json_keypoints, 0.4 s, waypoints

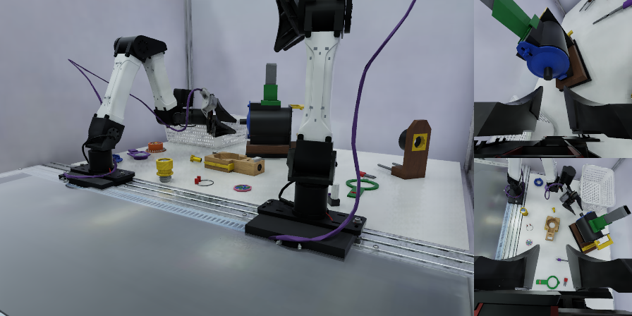R 273 -116 367, 0 88 -48, 99 6 12, 60. L 443 142 113, 49 -87 -4, -64 -33 -69, 47. Camera -598 -497 284, 83 50 -23, 51 -86 0
{"right": {"points": [273.3, -220.8, 424.5, 233.7, -118.1, 362.2, 312.7, -113.0, 371.4]}, "left": {"points": [384.4, 246.3, 117.6, 421.5, 130.7, 90.1, 464.3, 152.6, 136.1]}}

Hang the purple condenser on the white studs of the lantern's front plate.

{"right": {"points": [273.2, -220.6, 424.8, 233.4, -118.0, 362.4, 312.9, -112.8, 371.7]}, "left": {"points": [358.2, 271.2, 146.0, 413.7, 160.5, 125.5, 456.9, 198.1, 171.6]}}
